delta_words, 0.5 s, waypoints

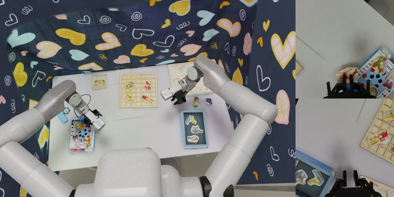R 123 1107 416, -33 93 -19, -51 0 86, 18. L -288 1133 311, 23 95 -20, -66 0 -75, 8. Camera 1206, -2 93 36, 100 2 0

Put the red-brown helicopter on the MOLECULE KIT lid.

R right 45 up 2 near 12 ccw 4 open 1 L left 56 down 10 away 6 ccw 4 close 8
